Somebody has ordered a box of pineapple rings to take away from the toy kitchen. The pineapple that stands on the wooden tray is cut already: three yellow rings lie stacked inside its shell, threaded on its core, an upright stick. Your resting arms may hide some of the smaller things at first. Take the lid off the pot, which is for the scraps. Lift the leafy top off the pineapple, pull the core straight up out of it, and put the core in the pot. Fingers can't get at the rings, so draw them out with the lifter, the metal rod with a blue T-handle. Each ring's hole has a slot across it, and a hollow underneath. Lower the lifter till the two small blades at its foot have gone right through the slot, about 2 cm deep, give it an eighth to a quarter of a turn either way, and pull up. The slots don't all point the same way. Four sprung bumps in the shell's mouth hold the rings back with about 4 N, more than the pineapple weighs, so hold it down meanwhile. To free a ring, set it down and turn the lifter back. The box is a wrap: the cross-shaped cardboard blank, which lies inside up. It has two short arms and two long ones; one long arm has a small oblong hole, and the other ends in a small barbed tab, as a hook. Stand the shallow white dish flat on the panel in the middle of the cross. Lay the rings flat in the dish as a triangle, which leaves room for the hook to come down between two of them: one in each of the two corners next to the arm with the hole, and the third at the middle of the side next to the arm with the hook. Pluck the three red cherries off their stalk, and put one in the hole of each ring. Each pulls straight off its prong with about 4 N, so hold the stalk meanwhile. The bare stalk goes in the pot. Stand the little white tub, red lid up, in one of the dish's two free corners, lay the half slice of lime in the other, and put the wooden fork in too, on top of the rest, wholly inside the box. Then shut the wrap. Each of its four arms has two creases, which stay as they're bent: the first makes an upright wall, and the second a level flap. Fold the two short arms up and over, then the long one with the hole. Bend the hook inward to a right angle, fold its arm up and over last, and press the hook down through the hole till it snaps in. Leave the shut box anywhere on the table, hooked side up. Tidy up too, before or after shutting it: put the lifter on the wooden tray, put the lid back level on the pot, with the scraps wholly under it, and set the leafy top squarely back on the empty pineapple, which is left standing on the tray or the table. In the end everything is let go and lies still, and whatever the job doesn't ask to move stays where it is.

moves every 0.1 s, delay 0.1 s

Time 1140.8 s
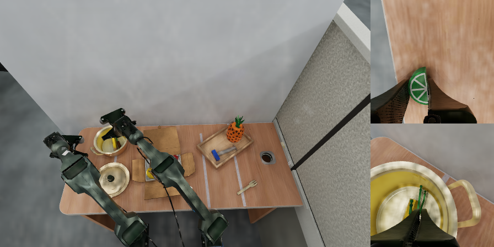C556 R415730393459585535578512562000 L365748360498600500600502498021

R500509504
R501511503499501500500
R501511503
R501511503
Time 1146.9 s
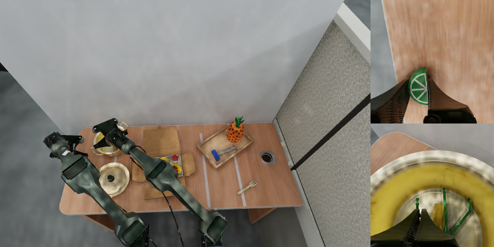C556 R403740387456582537578515560000 L365748360498600500600502498021

R500447501506500507500
R499449502506500507500
R513463496503504506536 L500490500502500502490
R527478490500507504536 L500480500503500503490
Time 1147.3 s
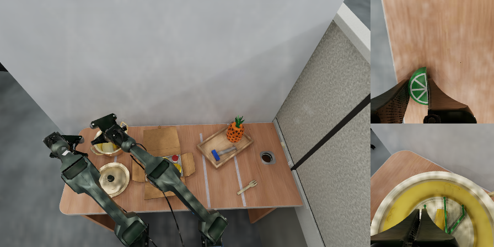C556 R403727387452578541578516561005 L365748360497600500600503498021

R533487488498509503525 L500475500503500503490
R536490490497511503506 L508474497503503503490
R539492491497511503500 L516477493502505502490
R542494491497512502500 L523477490501508502490
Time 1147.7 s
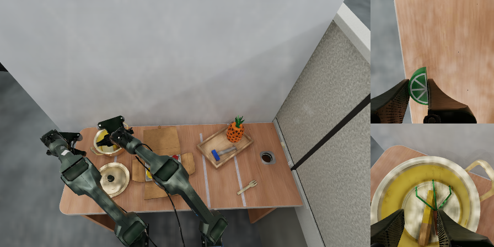C556 R416725382456580542584520550035 L366739359494600504600506497021

R529494495498509502500 L517485495501506502490
R529495495498509502500 L524491494501509501490
R532496492498509502500 L532495491500512501490
R539497489497511502500 L540497487499515501490
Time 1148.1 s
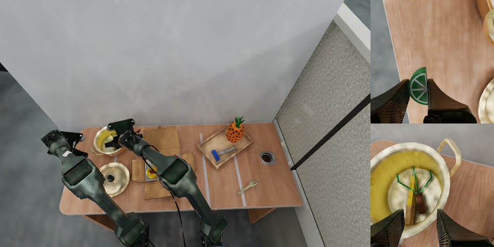C556 R426726379461581543588521542035 L372734356493600505599507491021

R529495494498508502500 L530498492500512501490
R530495494498508502500 L530497492500512501490
R533496492497509502500 L534497490500513501490
R539498489496511502500 L541496487500515500490
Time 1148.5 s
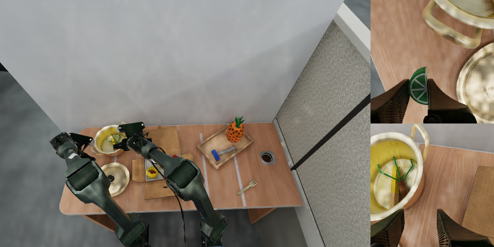C556 R438727375466584543593522531035 L384732351494600505597508476021

R529497493498509502500 L531497492500511500490
R530497493498509502500 L530497491500511500490
R533498491497509501500 L534497489500513501490
R540499489496511501500 L541497487499515501490
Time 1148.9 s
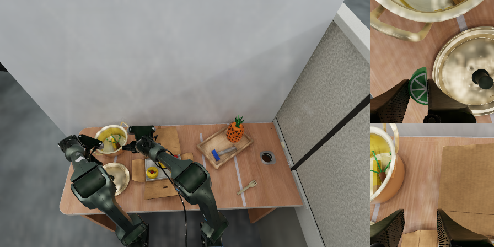C556 R449727371470586542595524519035 L394730347494600506593507464021

R530498492497508501500 L531499491499512500490
R531499491497509501500 L530500493499512500490
R534499489497509501500 L533500493499514500490
R540501487495511501500 L540500491499516500490
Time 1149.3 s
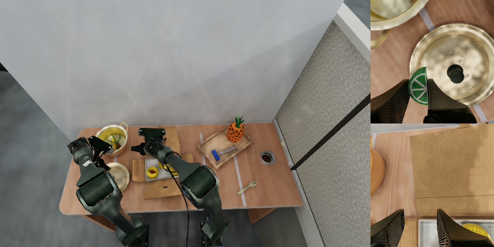C556 R461728368475588541597524509035 L405728345495600505587507451021

R530500491497509501500 L530500494500512501490
R530500490496509501500 L529502496500512501490
R534501487495510501500 L531503499500513500490
R541502485494512501500 L536503499499516500490
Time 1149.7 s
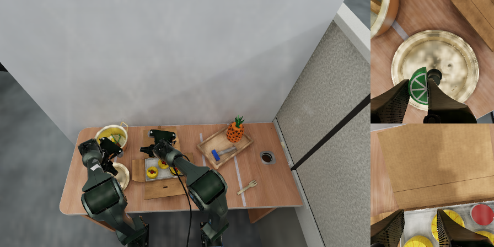C556 R470728365478589540597524500035 L414728343496600506580507441021

R531502488495509501500 L527503499499512500490
R531502487495509501500 L526504500499512500490
R534502485495510501500 L529505501499513500490
R541503482494512500500 L534506502499516501490
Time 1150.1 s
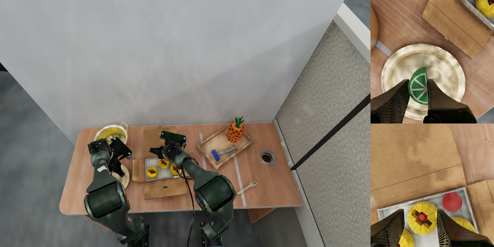C556 R483729361483591538596524487035 L424728344497600505570506429021

R530503486495509500500 L525505502499512501490
R530503486494509501500 L524506504499512501490
R534503485494510501500 L526507506499514501490
R540504482493511501500 L530509507499516501490
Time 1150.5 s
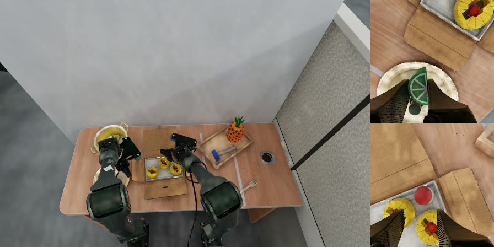C556 R493730358487593536595522478035 L432729346497600506561506421021

R530503485495508500500 L522509504499513501490
R530503485495508500500 L521511505498513501490
R533503484495509501500 L524512507497514501490
R539503482494511501500 L528513510497516501490
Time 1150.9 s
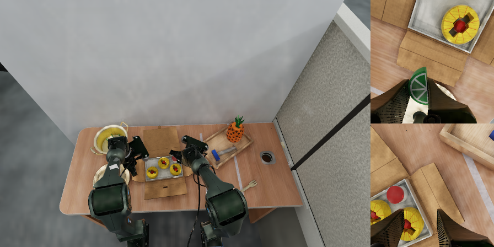C556 R506731354491594532592520465035 L440730349498600505547506412021

R528503485495508501500 L520510509499512501490
R528503485494508501500 L520509511500513501490
R532503484494509501500 L523509512499514501490
R539504481493510501500 L528510514499516501490
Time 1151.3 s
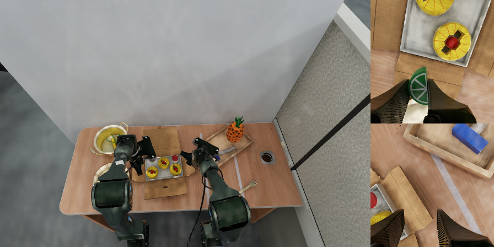C556 R515732351494596528588518456035 L447732352499600505536505407021

R528503484495508501500 L521509510499512501490
R527503484495508501500 L517508508499511501490
R531503484495509501500 L516508508499510501490
R537504481494510501500 L518508509499511501490
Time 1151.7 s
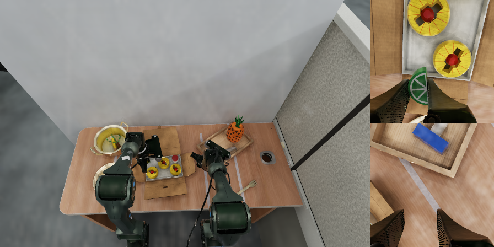C556 R528733346498597523582515445035 L454734356499600504523504403020

R527503485495507501500 L513507507500508501490
R527503484495508501500 L507506504500505501490
R530503484495509501500 L503505502
R536504481494511502500 L502504501
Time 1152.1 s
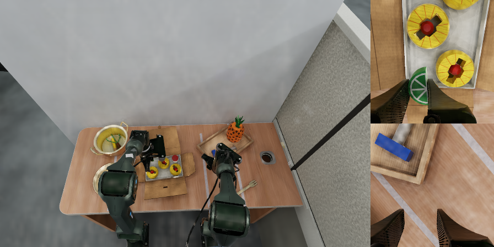C556 R539733342500598518577512437035 L457735357499600504518504402020

R526503485495508502500 L501504501
R526503486495508502500 L501504501
R530504486494509502500 L501503501
R537504485494510501500
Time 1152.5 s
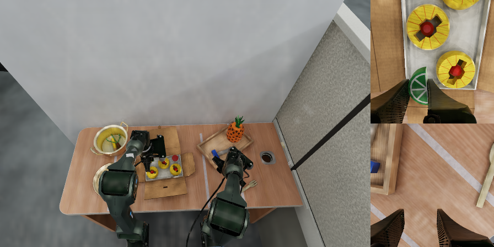C556 R550734337502599513569509428035 L457736357499600504516504401020

R526503489495507501500
R526503488495507501500
R528503487495507501500
R530503487495507501500
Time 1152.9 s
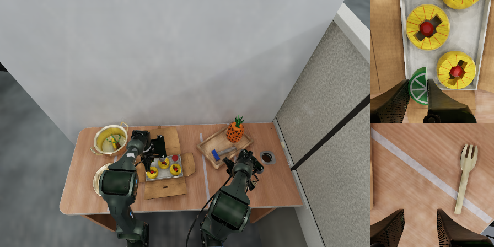C556 R558735335502599510563506422035 L457736358499600504516504401020

R526502488495506501500
R519502491496504501500
R515502492497503501500
R512502493497503501500
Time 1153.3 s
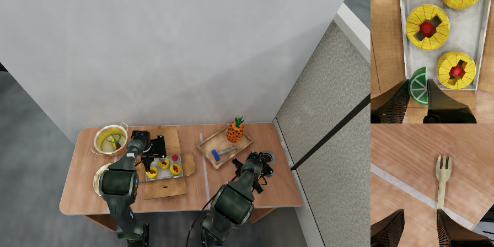C556 R567736332503600506556503417035 L457736358499600504516504401020

R511501494497503501500
R509501495497502501500
R509501495498502501500
R508501495498502501500
